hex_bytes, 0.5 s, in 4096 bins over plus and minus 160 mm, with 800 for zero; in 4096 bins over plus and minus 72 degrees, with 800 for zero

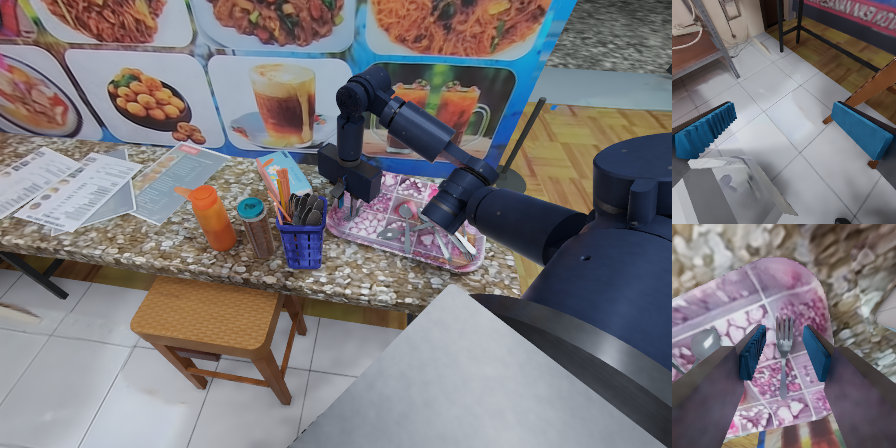R 26 622 583, -1 100 1, -75 -1 66, 36. L -652 840 11, -51 66 55, 75 3 66, 91. Base. Head -42 50. Camera 682, 0 76 65, 100 1 0

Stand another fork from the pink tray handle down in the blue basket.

80C80583B7F57FB8109CC800800800800800800018800800800800800
